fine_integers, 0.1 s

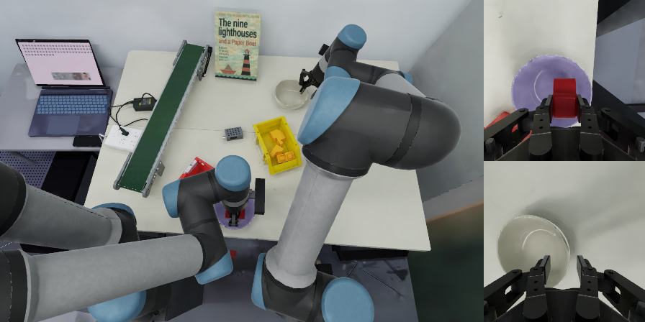R 705 -240 80, 8 21 -97, -33 -92 -23, 36. L 238 8 93, -5 0 -100, -100 0 5, 29. Camera 31 -18 931, 41 1 -91, 5 -100 1
70503,-24031,8036,-28745,4981,-566,3604,23772,792,9250,21943,-22043,-552,2875

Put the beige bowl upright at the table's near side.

70376,-24024,7201,-28751,5004,-532,3587,23766,915,8121,21931,-22043,-569,7
